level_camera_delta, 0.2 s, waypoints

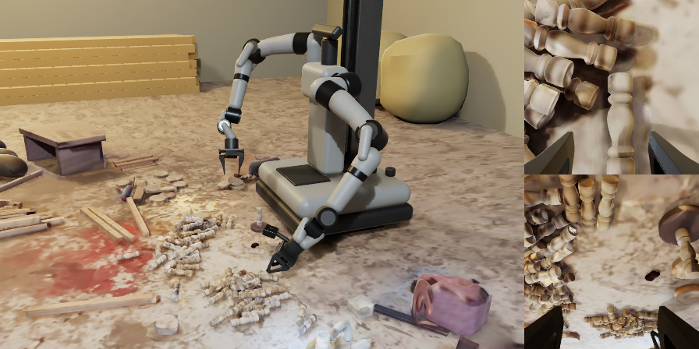R -124 689 1918, 1 89 -46, 100 0 3, 54. L 30 833 1414, -65 74 17, 26 1 96, 44. Camera 890, 0 34 94, 100 0 0

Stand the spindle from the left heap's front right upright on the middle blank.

R498498497499499501501 L507523503503500507499
